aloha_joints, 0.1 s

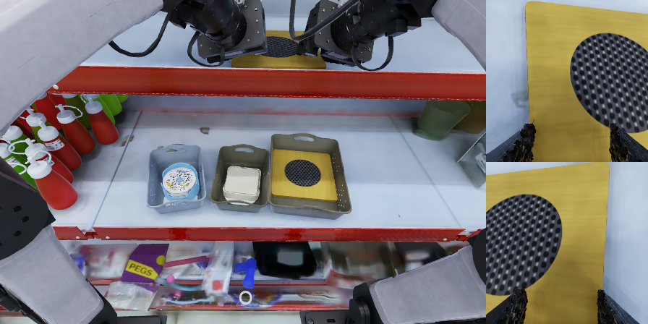R joints 9 82 98 -57 -9 15, 374 -146 348, 72 26 -65, 8 -95 -29, 49. L joints -38 97 113 -56 -10 -30, 378 -24 349, 70 -32 -64, -17 -94 29, 53. Camera -82 -1 548, 68 -4 -73, -3 -100 2
[-0.658, 1.693, 1.965, -0.980, -0.170, -0.532, 0.56, 0.153, 1.426, 1.715, -1.002, -0.150, 0.257, 0.52]

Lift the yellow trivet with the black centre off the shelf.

[-0.716, 1.753, 2.155, -1.038, -0.128, -0.565, 0.55, 0.164, 1.478, 1.910, -1.089, -0.332, 0.222, 0.51]
